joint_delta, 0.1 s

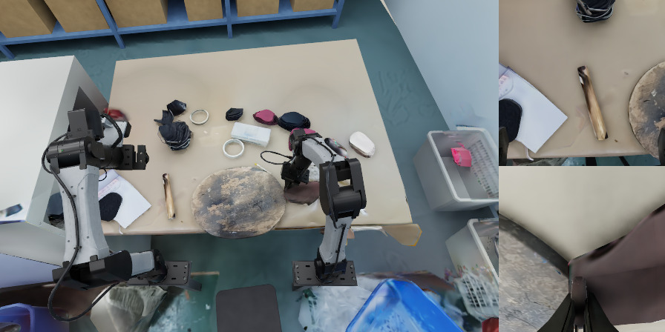R joints 10 115 78 -62 -17 23, 313 -174 43, -19 27 -94, -27 -94 -21, 8. L joints 12 78 98 -83 6 11, 280 321 315, 47 -1 -88, -1 -100 0, 98. Camera -107 -44 977, 48 2 -88, 0 -100 -2

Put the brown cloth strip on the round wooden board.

R548407531472389507492
